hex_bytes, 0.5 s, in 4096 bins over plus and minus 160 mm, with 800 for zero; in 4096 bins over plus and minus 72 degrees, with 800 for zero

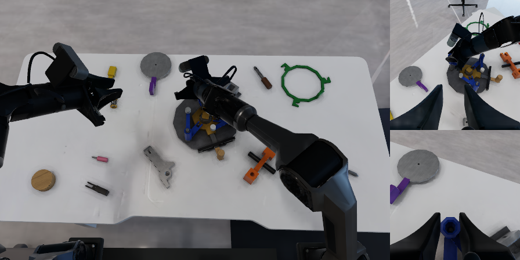R -8 743 475, -25 69 68, 94 -1 35, 20. L -179 532 325, 65 57 49, 60 0 -80, 24. Camera 852, -1 92 40, 100 1 0

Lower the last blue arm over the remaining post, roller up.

7B47F4843800800800FFF800800800800800800C05
